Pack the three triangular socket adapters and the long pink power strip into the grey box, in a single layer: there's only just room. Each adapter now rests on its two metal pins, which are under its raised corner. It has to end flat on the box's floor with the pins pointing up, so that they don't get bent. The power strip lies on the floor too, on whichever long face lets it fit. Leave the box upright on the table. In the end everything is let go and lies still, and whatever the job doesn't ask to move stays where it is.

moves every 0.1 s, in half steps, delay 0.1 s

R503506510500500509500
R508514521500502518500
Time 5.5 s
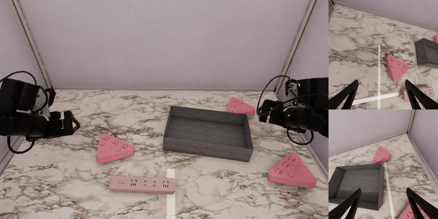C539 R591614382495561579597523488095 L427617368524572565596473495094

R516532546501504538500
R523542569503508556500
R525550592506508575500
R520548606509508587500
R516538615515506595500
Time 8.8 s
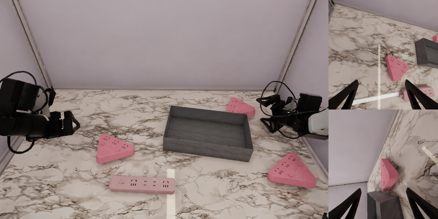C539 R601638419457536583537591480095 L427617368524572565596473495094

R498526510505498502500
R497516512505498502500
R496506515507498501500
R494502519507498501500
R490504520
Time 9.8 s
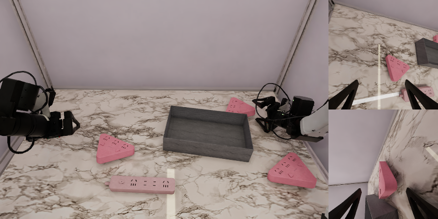C539 R599643425455531584535592485095 L427617368524572565596473495094

R485514520495502498500
R486516518495502498500
R488508517493504499500
R488502517493504499500
R491502513493502499500
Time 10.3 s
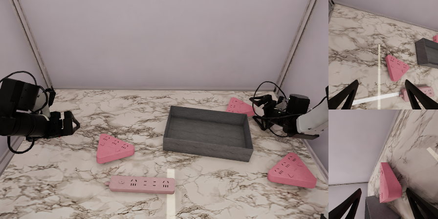C539 R597643428455531584536592485095 L427617368524572565596473495094

R494502510495502498500
R496504506
R497504504
R495502504
R496502506
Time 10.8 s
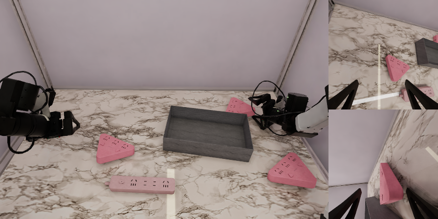C539 R597643429455532583536592484095 L427617368524572565596473495094

R496500506
R498498505
hold
hold
hold
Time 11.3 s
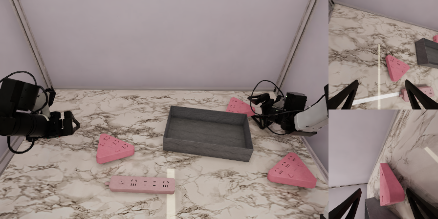C539 R596643429456534583536591482095 L427617368524573565596473495094

hold
hold
R500500500500500500460
R500500500500500500460
R500500500500500500460
R500498500501500502460
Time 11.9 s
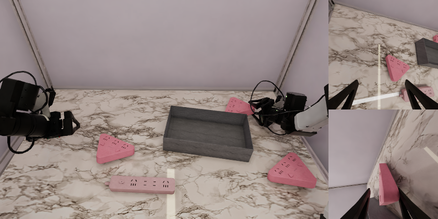C539 R596643429456534583536591482051 L427617368524573565596473495094

R498496501503500501460
R498496501503500501468
R500496500502500499471
R500496500502500499471
R500496500502500499471
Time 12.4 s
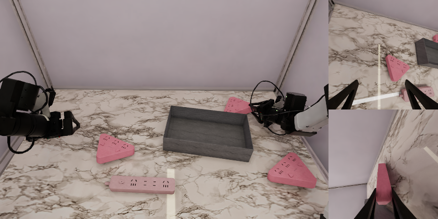C539 R596643429456534583536591482030 L427617368524573565596473495094

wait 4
R500486500 L517500503505506502460
R500476500 L531500505509514505460
R500446500 L570500510520528508470
R500418500 L604496521532542511495
R497384499 L635494530545556514500
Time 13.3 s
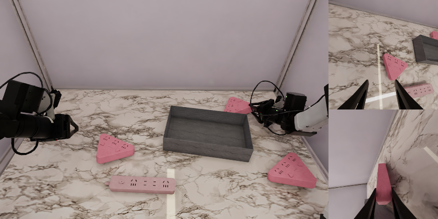C539 R596643429456535583536591480030 L436619367530571564595476483051

R496352502503498501490 L648486539553562517500
R482330500500494504490 L658478545561564515500
R468328493493492508490 L663468547565566515500
R435352472475484517490 L665464546568568511500
R407378450456476524490 L669456545570570510500
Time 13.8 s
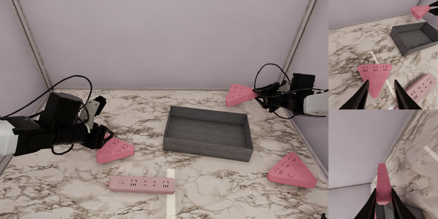C539 R594620431455537581535591479030 L464625370548562562581496441051

R383416424436472533490 L676442545570574506500
R371440405425468537490 L687426545572578502500
R371470383415470539490 L691424540572580501500
R373486368410470539490 L688432533568580502500
R382506359408474536490 L673446527559572502500
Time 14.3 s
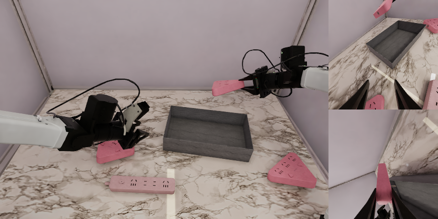C539 R571610421436553556526583451030 L494626377569550552547524415051

R389522354408476534490 L658454523552562501500
R402542359413480531490 L622464518541546498500
R413558367416482528490 L594470514530532497500
R434562388427486524490 L559470507522520494500
R451568404436490520490 L538464504516514492500
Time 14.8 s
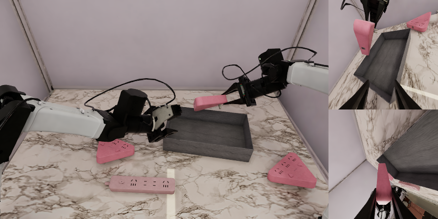C539 R553617401424561523525559423030 L514626381579545542523541412050

R472550429452494517490 L525462501512510492500
R484524450467496514490 L523462502511508490500
R490502465478498513490 L521462503509506491500
R491496469480498514490 L521464501509506491500
R491496469481496511490 L519468502507506492500
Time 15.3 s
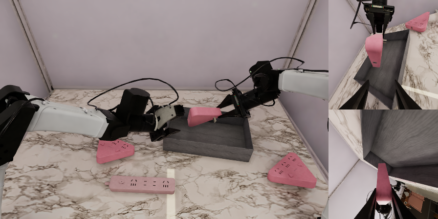C539 R551624396423562514524549416030 L516624382580543541522543412050

R492496470482496513490 L513480500505504493500
R493496472485496510490 L506492499
R496498478488498508490
R497500486491498504490 L500504500
R501500493 L497506499
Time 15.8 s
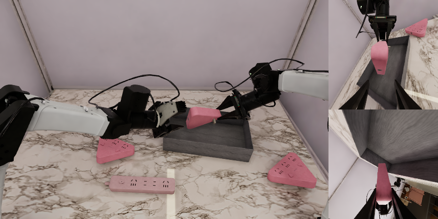C539 R549624392420559508523544413030 L518621382583539541521545413050

R500496500 L497506499
R499496503 L497506499
R500496504 L497506499
R501496506 L497506499
R501496506 L497506499
R501496506 L497506499
R501496506 L497506499
R501496506 L497504499
R500496504 L497506499
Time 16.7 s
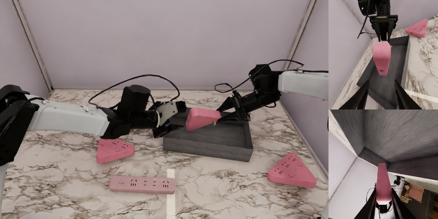C539 R549624391419558507523542412030 L518621382583539541521545413050

R500498504 L497504499
L497504499
L497504499
L497504499
hold
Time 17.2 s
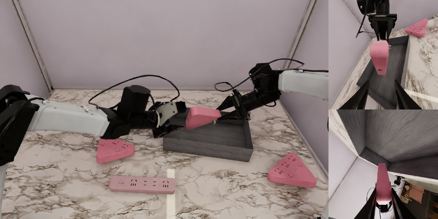C539 R549623392419558508523543413030 L518621382582540541521545413050

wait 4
L515502508501504502500
L532504516501506502500
L545506523501506502500
L551504522500508500500
L543500515500508500500
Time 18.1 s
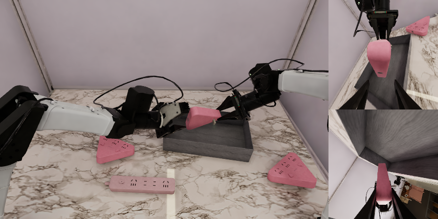C539 R549623392419558507523543413030 L522624385582540540520545413050

L536496509500506500500
L530492507
L528490507
L524492508
L522496509
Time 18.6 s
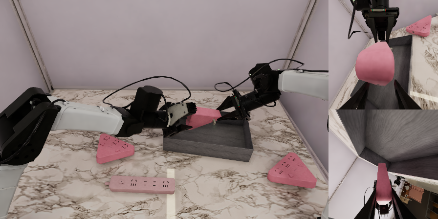C539 R549623392419559508523543413030 L527625386583540539519545413050

L522498509
L522496509
L517492507
L512488505
L509486505
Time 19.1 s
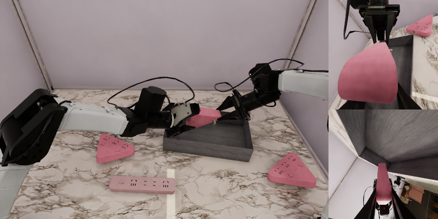C539 R549623392419559508523543413030 L529627387583541538518545412050

L509486505
L507486505
L507486505
L506488504
L504496503
L502502499
